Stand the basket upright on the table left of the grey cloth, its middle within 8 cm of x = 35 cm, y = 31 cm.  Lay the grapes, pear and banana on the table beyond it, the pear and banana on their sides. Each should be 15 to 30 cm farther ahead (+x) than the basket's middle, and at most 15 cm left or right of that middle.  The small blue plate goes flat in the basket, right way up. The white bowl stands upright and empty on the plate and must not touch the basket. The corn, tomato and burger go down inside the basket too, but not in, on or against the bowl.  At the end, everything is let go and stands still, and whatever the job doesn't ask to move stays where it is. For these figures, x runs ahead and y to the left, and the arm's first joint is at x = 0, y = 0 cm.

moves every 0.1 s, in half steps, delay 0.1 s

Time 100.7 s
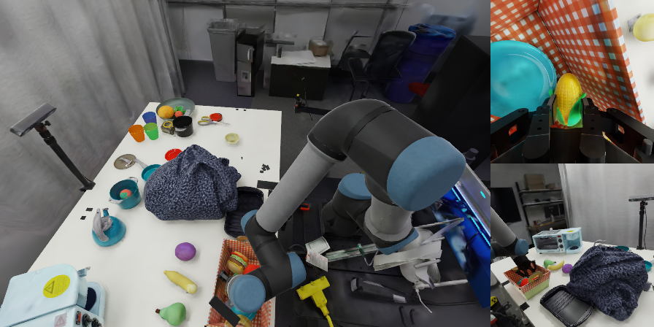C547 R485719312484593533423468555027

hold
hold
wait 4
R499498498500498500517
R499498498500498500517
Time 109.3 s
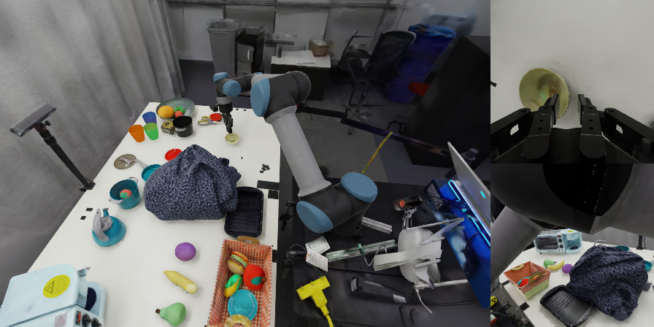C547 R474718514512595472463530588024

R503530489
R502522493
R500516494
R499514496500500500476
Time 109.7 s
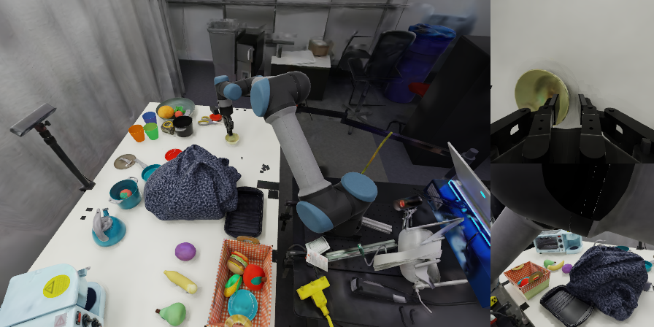C547 R474720514511595472463530588024

R499512496500500500476
R499510496500500500476
R499508496
R499504498500500500489
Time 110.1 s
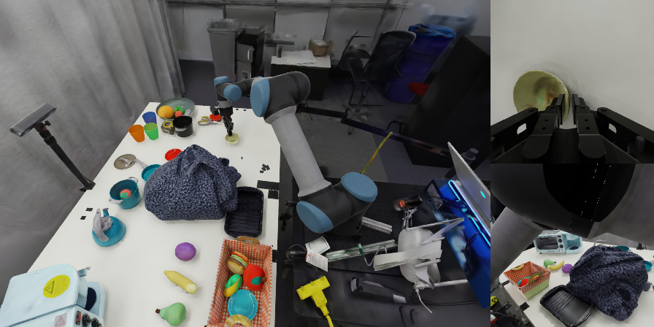C547 R474721513511596473463530588006

R499504498500500500494
R501498497500500500494
R501498497500500500494
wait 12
R504470492
R504440488
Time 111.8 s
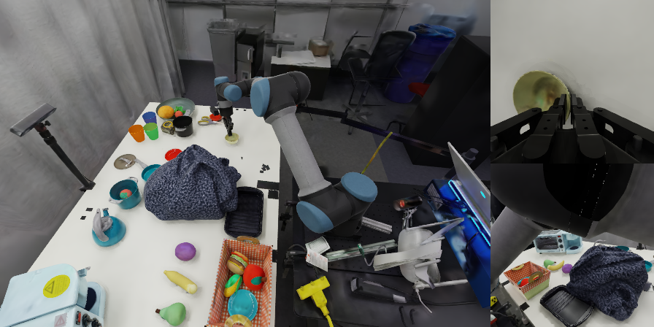C547 R474721513511596473463529588006

R516406453
R526376420500502500495
R538372378
R549376347500506500495
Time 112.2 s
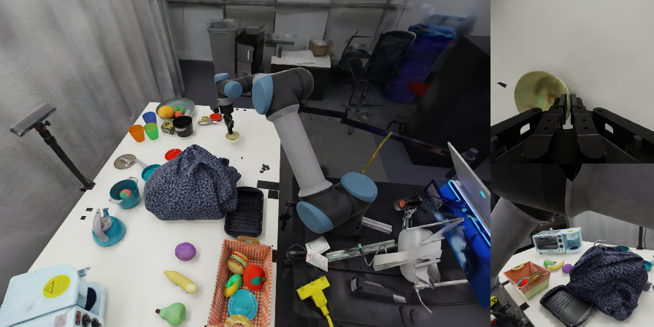C547 R476714508512595472463530588005

R556392324500506500495
R562406309500506500495
R564418302501506502495
R566424297501506502495
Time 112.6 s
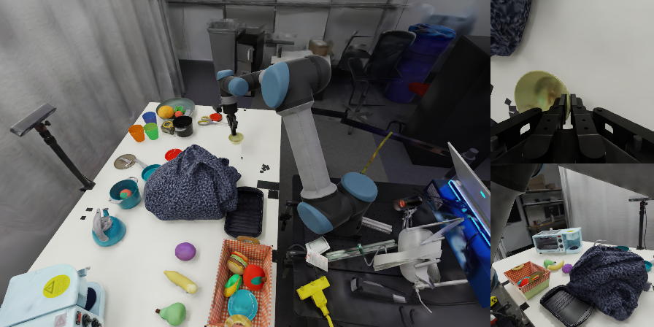C547 R483700485511595471466531589005

R566430295503506501495
R566432295503508501495
R565434294503508501495
R562436292503508501495
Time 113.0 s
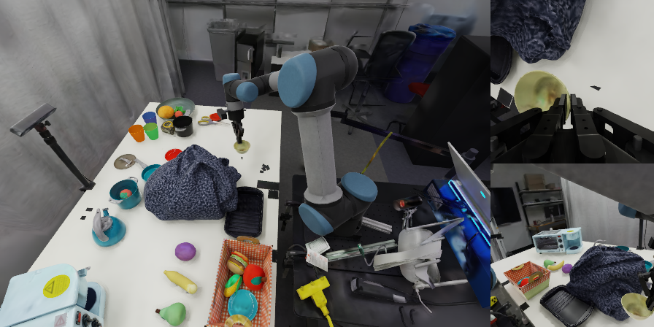C547 R491693461511595471468531590005

R557440290503506501495
R553444289501506502495
R544448286501506502495
R539452285501506502495
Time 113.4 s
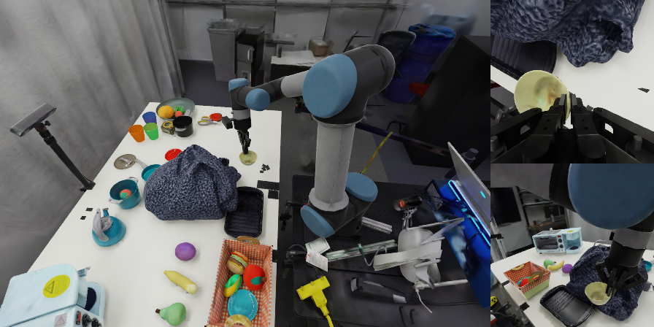C547 R497687439510595471470531590005

R530456282501508502495
R525460281501508502495
R516466278502508499495
R509470278502508499495
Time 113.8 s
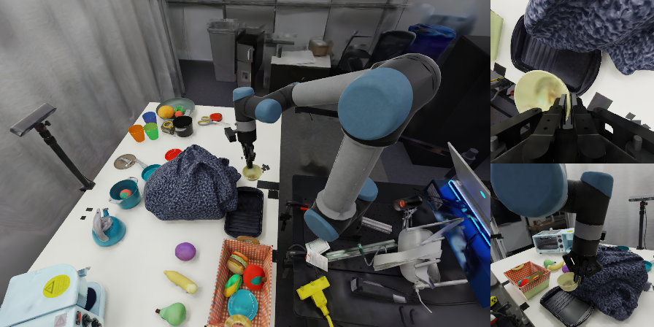C547 R501682409508595471473530591005

R501476277500506500495
R494480277500506500495
R486484277501506502495
R478488278501506502495
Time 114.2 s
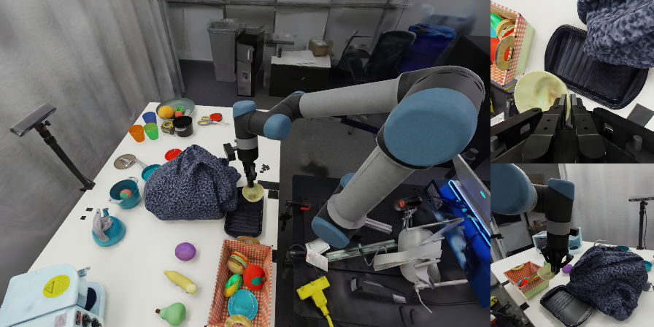C547 R500679382508595471476531592005

R472494280501506502495
R468498281501506502495
R468510285501506502495
R467520290501506502495
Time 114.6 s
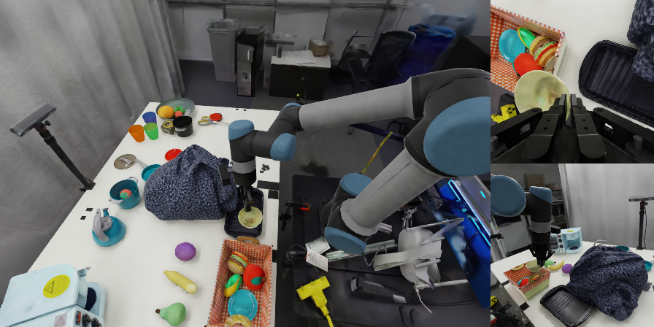C547 R496679356507595471478530593005

R471538301500506500495
R474554311
R479572328500506500495
R482588342
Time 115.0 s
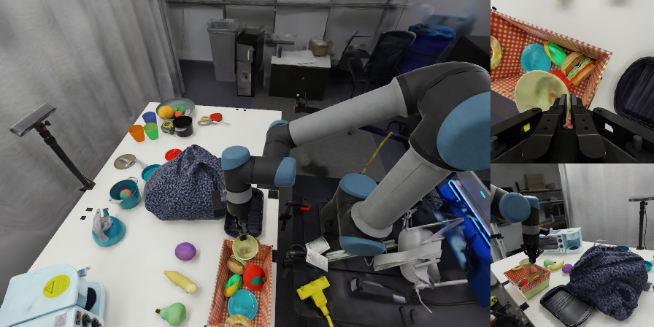C547 R493685332506595471481530593005

R489602363
R492612379
R496618398
R499624412
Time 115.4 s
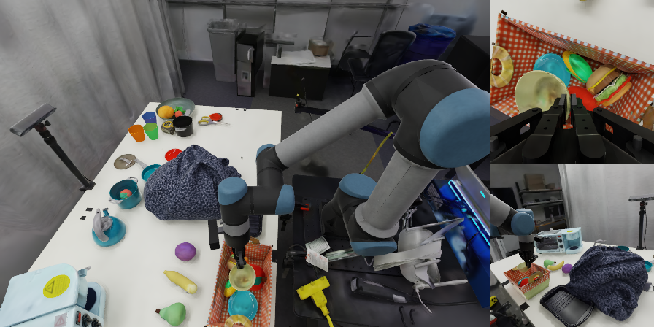C547 R491697316506596471482530594005

R502620430
R504614442
R505594458
R503576470
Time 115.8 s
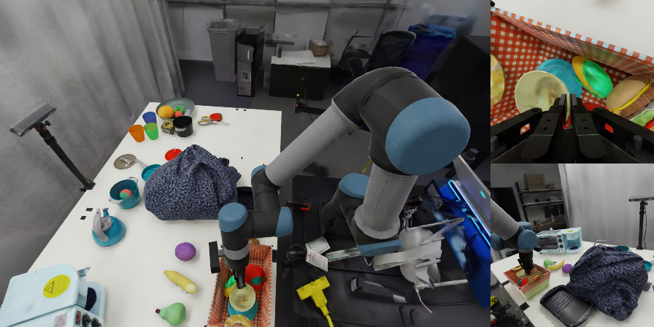C547 R492712308506596471482530594005

R502550480
R500530487
R500514494
R499504496
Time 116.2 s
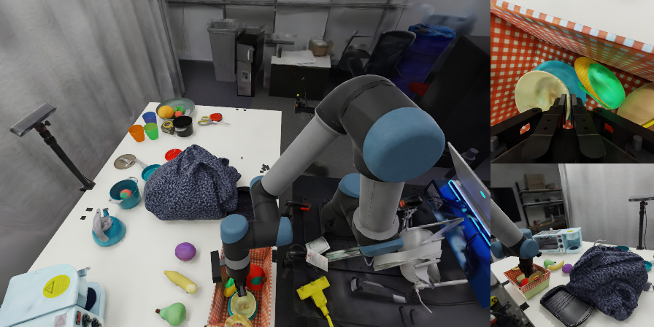C547 R492718306506596471482530594005

hold
hold
hold
hold
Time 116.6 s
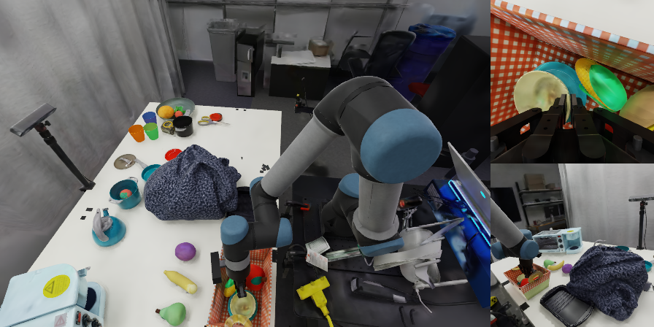C547 R492718305506595471482530594005

R501496502500500500515
R501496502500500500515
R501496502500500500515
R501496502500500500515
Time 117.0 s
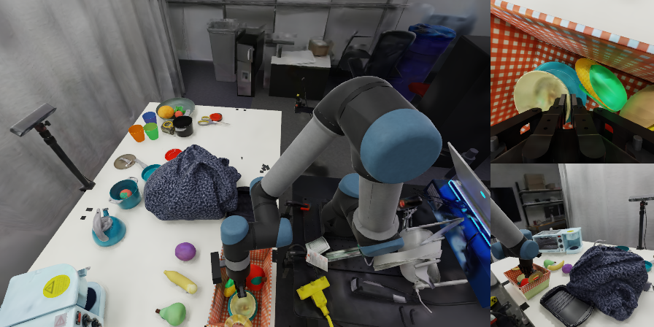C547 R492719305506595471482530594014

R497466511500502500507
R495438518
R497388530504508507511
R498348539509516514511
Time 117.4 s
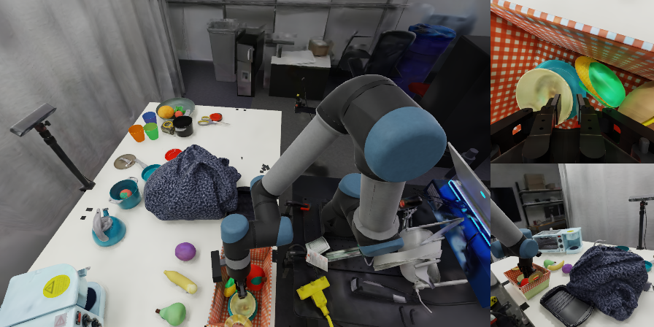C547 R492716306506596471483530594021

R509336535523532530537
R523336526534548546537
R534348514543556553540
R539356504548558558540
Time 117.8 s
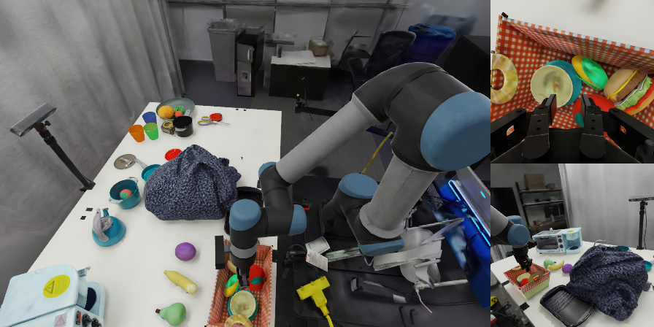C547 R494696310490598482493518598044

R534364500539546548540
R525370498529536537527
R515390499518522524517
R508408499511512515514
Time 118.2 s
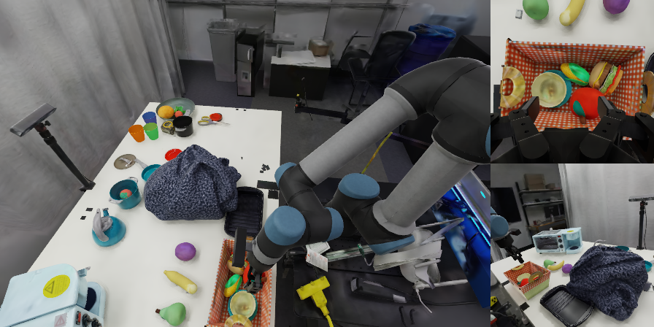C547 R498683310472596500508503600076

R502436499505506509500
R500458500502504506500
R498474501
R498482501
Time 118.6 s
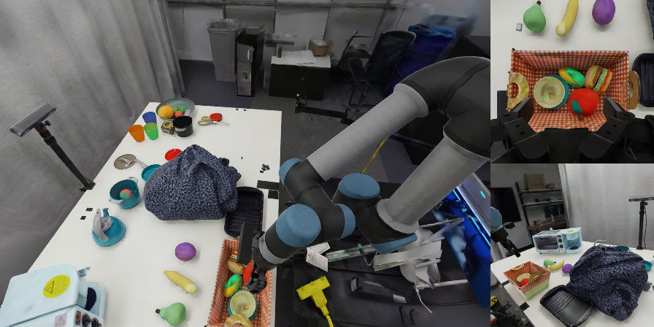C547 R499675310468595504512500599084

R498486501
R498488501
R498490501
R498494501
